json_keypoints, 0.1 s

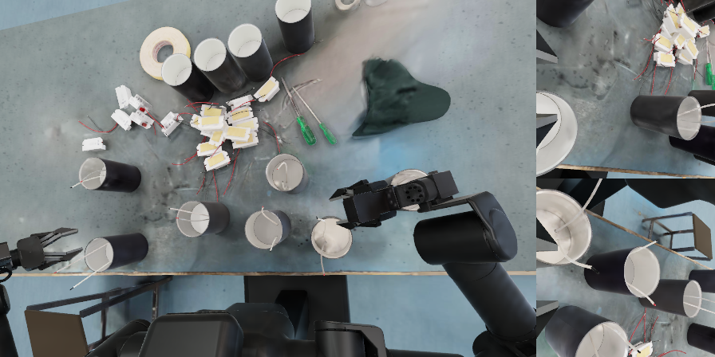R 278 -251 234, -13 68 -72, 98 20 1, 47. L 230 487 225, 23 -62 -75, -94 -33 -1, 48. Camera 284 -228 909, 12 20 -97, -6 -98 -21
{"right": {"points": [293.4, -332.7, 320.3, 244.8, -257.6, 233.5, 310.8, -244.3, 234.2]}, "left": {"points": [202.9, 561.4, 314.5, 198.1, 475.5, 224.3, 261.8, 497.9, 224.8]}}

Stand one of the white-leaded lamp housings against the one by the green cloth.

{"right": {"points": [290.6, -327.5, 315.5, 240.8, -254.7, 227.7, 305.1, -240.1, 228.1]}, "left": {"points": [203.0, 564.9, 310.8, 196.8, 479.6, 220.3, 259.6, 500.6, 220.5]}}
